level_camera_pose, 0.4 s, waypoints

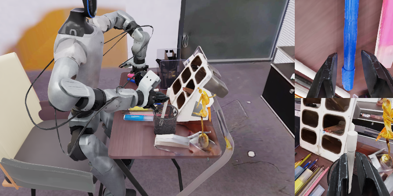R 59 493 724, 80 31 51, 52 6 -85, 10. L -41 640 1068, -1 100 0, 55 1 83, 29. Camera 654, 0 57 82, 100 1 0
R515623431580531551552506415010 L490660517499600500555501583029

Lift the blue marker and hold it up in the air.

R515626431580533551552506415000 L490661517499600501556500583029
